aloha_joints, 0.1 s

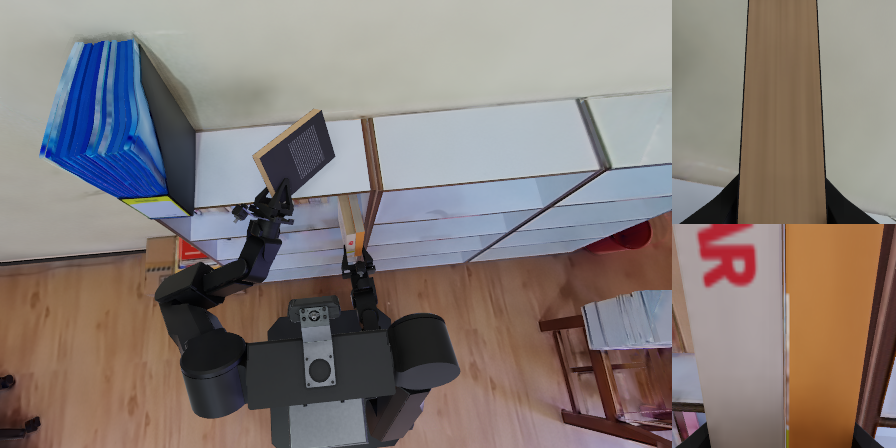R joints 27 -9 6 -109 10 2 -6, 323 -111 77, 100 9 -2, 9 -100 0, 51. L joints 37 -29 -54 135 65 49 10, 413 63 411, 83 -39 40, -55 -69 47, 27. Camera 31 -38 1212, 31 -2 -95, -9 -100 -1
[0.654, -0.505, -0.942, 2.356, 1.127, 0.860, 0.173, 0.27, 0.467, -0.149, 0.107, -1.896, 0.183, 0.034, -0.103, 0.51]

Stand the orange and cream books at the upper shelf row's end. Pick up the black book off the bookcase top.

[0.609, -0.466, -0.907, 2.334, 1.156, 0.816, 0.205, 0.00, 0.399, -0.184, 0.163, -1.827, 0.227, -0.067, -0.104, 0.08]
